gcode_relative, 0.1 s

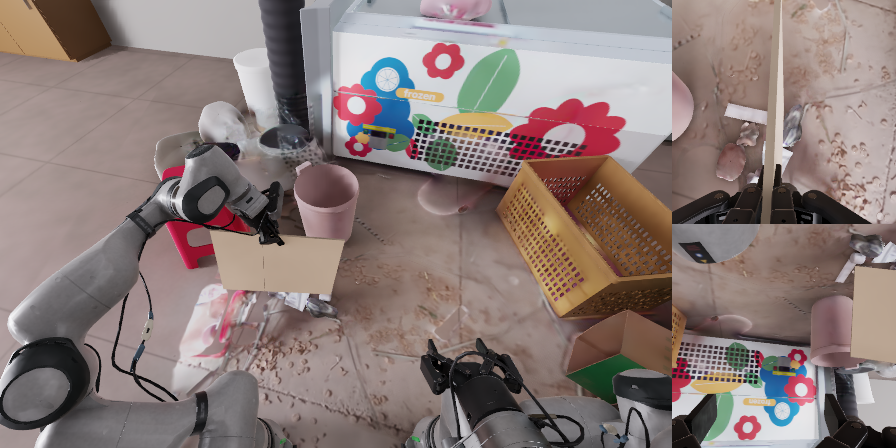R 136 -191 539, 85 -1 -53, 0 100 -1, 89. L 490 205 391, -6 -39 -92, -100 -4 8, 6. Camera -46 35 1117, 64 0 -77, -1 -100 0

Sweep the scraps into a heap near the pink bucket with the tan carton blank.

T2 G91 G1 X-0.1 Y7.3 Z12.0 A1.3 B-3.8 C0.7 S0.0
